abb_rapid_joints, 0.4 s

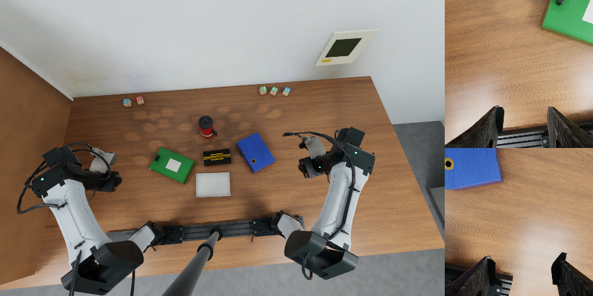R joints -34 74 71 -78 -9 -46, 209 -354 215, 21 4 -98, 21 -98 0, 57. L joints 35 75 73 -78 8 45, 210 365 214, 19 -3 -98, -18 -98 -1, 43. Camera 55 -27 896, 34 -2 -94, -8 -100 -1
T_ROB_R: MoveAbsJ [-33.7,74.2,71.0,-78.1,-8.9,-45.6], vmax, fine, tool0;
T_ROB_R: g_MoveTo 57.1;
T_ROB_L: MoveAbsJ [34.8,75.4,72.9,-78.5,7.9,45.0], vmax, fine, tool0;
T_ROB_L: g_MoveTo 43.0;

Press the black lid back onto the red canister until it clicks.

T_ROB_R: g_MoveTo 57.0;
T_ROB_L: MoveAbsJ [36.0,73.4,71.3,-79.1,9.0,47.0], vmax, fine, tool0;
T_ROB_L: g_MoveTo 44.1;
